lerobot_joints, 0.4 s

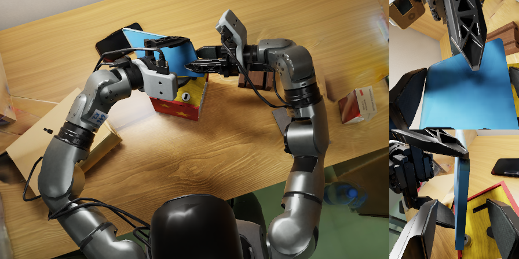R joints -80 -38 16 38 54 68 55, 376 -32 225, 23 92 -30, 69 -38 -62, 44. L joints -90 51 -67 23 -31 -21 -43, 377 -14 228, 29 -88 -37, -66 9 -74, 79. Camera 97 10 942, 19 -3 -98, -15 -99 0
{"right_j1.pos": -79.8, "right_j2.pos": -37.6, "right_j3.pos": 15.6, "right_j4.pos": 38.5, "right_j5.pos": 53.6, "right_j6.pos": 68.5, "right_j7.pos": 55.0, "right_grip.pos": 54, "left_j1.pos": -89.6, "left_j2.pos": 51.1, "left_j3.pos": -66.8, "left_j4.pos": 22.8, "left_j5.pos": -31.4, "left_j6.pos": -20.8, "left_j7.pos": -42.5, "left_grip.pos": 97}

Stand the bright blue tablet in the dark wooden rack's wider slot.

{"right_j1.pos": -79.8, "right_j2.pos": -36.2, "right_j3.pos": 14.9, "right_j4.pos": 38.5, "right_j5.pos": 53.9, "right_j6.pos": 68.2, "right_j7.pos": 53.2, "right_grip.pos": 53, "left_j1.pos": -89.6, "left_j2.pos": 51.1, "left_j3.pos": -66.8, "left_j4.pos": 22.7, "left_j5.pos": -31.4, "left_j6.pos": -20.8, "left_j7.pos": -42.5, "left_grip.pos": 48}
